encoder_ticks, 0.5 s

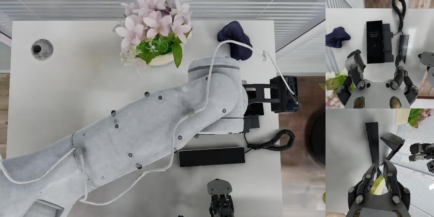R joints -95 -37 16 -125 -154 10 71, 220 -150 68, 88 7 -47, 46 4 88, 20. L joints 19 -97 -17 -62 32 -26 -67, 411 -177 149, 2 -42 -91, -100 -4 0, 91. Camera 363 4 700, 8 -2 -100, 1 -100 2
971,1626,2225,628,298,2163,2856,20,2260,948,1854,1343,2416,1756,1286,91

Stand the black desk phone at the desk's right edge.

937,1679,2238,563,287,2159,2868,19,2260,948,1854,1343,2416,1757,1286,91
